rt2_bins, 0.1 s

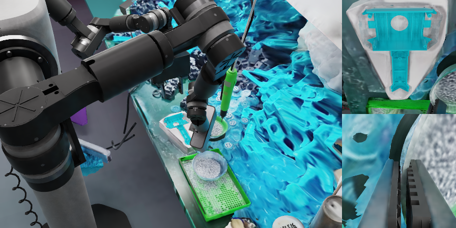R 531 -140 52, 39 36 -85, 63 56 53, 3. L 474 28 143, 0 -22 -97, 100 -3 1, 59. Camera 28 -897 1026, 31 65 -69, 90 -43 0

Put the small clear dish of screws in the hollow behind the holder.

0 129 129 123 128 128 128 255 128 128 128 128 128 128 63
